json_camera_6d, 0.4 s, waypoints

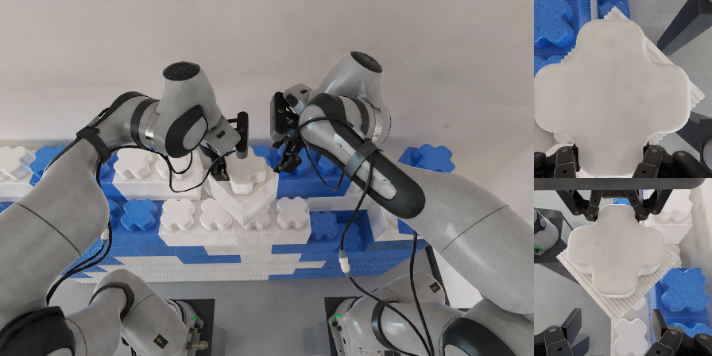R 25 -53 807, -46 46 76, 0 -86 51, 78. L -117 -24 845, 12 50 86, 1 86 -51, 57. Camera 2019, 2 -51 -86
{"right": {"position": [0.025, -0.053, 0.807], "rotation": [-0.890, -0.231, -0.392, -0.002, -0.859, 0.511], "gripper": 0.078}, "left": {"position": [-0.117, -0.024, 0.845], "rotation": [0.992, -0.069, -0.103, 0.008, 0.861, -0.508], "gripper": 0.057}}

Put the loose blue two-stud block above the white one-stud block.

{"right": {"position": [0.204, -0.062, 0.837], "rotation": [-0.943, -0.331, -0.034, 0.268, -0.815, 0.514], "gripper": 0.078}, "left": {"position": [-0.118, -0.023, 0.845], "rotation": [0.993, -0.067, -0.102, 0.006, 0.861, -0.508], "gripper": 0.016}}
